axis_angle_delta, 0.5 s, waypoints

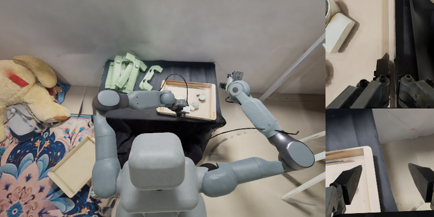R 568 -442 598, 62 -17 -77, -26 -97 0, 64. L 461 -189 402, 5 -47 -88, -97 20 -16, 5. Camera -84 -11 1525, 48 -2 -88, -4 -100 0

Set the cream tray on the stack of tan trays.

right gripper: 6.5
left position: -0.3 0.0 7.2; rotation: 0.41 -0.30 0.86 0.3; gripper: 0.0
